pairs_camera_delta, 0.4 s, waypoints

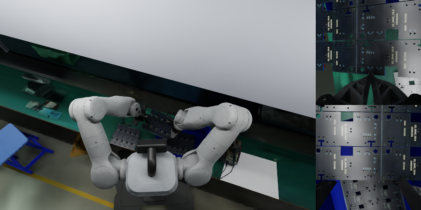R 96 181 1174, -19 40 90, 44 -78 44, 82. L -90 98 1217, 28 34 90, -42 89 -21, 5. Camera 1321, 1 -48 -88

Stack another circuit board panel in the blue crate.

R: position x=+16 y=+4 z=-1 rotation rx=+1.1 ry=-1.4 rz=+0.5 | L: position x=+34 y=+14 z=-3 rotation rx=-1.2 ry=+1.3 rz=+0.5 grip=-1
